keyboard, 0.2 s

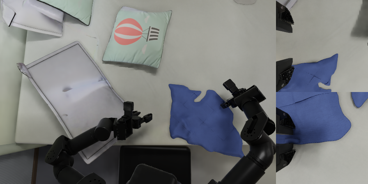R 463 1318 126, -11 99 -4, 82 11 56, 19. L -59 1171 56, 41 84 36, 91 -37 -18, 57. Camera 1337, -8 98 16, 100 8 0

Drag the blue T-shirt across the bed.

R> d1 r3 s1 x19
